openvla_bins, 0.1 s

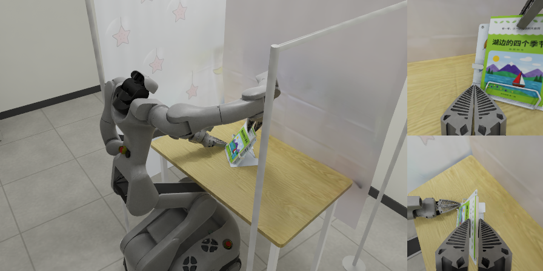R 254 -30 1902, -16 57 80, 98 2 19, 24. L 122 51 2052, 78 24 57, 39 53 -76, 0. Camera 1218, 0 -83 -56

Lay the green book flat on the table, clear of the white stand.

128 128 128 128 128 128 36 128 128 128 128 128 128 0
